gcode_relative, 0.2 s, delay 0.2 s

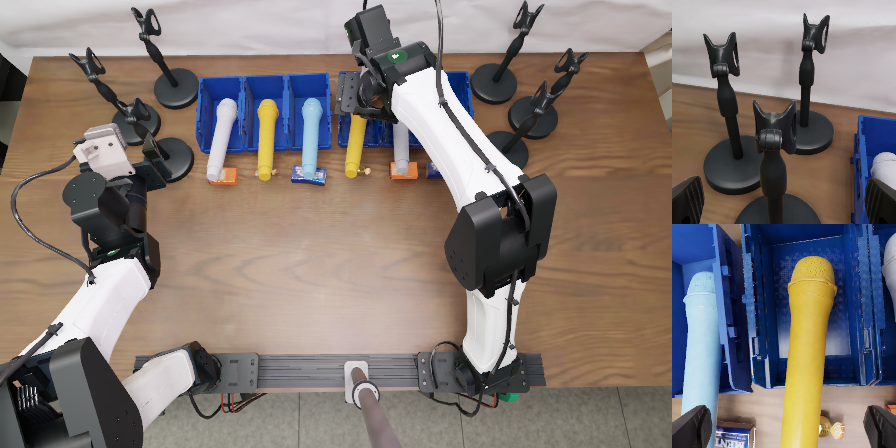R 490 -50 175, 43 13 -89, -7 -98 -18, 69. L 388 364 214, 95 25 -21, 25 -97 -1, 71. Camera 57 -4 791, 30 1 -95, 0 -100 -1

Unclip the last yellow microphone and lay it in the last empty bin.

T1 G91 G1 X0.0 Y-0.3 Z-0.2 A0.2 B-0.2 C0.0 S70.2
T2 G91 G1 X-0.3 Y0.6 Z-0.2 A0.0 B0.0 C0.0 S69.6
